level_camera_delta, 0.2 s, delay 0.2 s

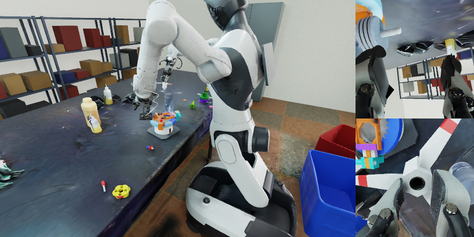R -96 386 1308, -30 86 -41, -41 27 87, 29. L -215 448 963, -24 79 56, -96 -12 -24, 56. Camera 684, 0 47 88, 100 0 0

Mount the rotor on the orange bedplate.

R483492447481492508471 L513470515516510512501
